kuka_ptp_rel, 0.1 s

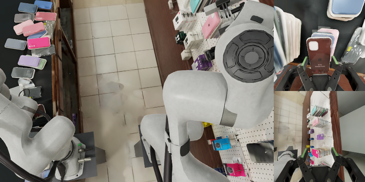R joints -9 -73 1 -126 -24 91 -26, 179 -388 961, 48 -50 -72, 2 -81 58, 91. L joints 44 60 -4 -131 -21 191 -41, 294 532 61, -1 -1 -100, 96 27 -1, 90. Camera -83 -30 1423, 31 -12 -94, -15 -99 8

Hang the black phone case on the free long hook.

L: PTP_REL {A1 0.03, A2 -0.10, A3 -0.04, A4 -0.15, A5 -0.01, A6 0.21, A7 0.00}
L: GRIP(86.8)
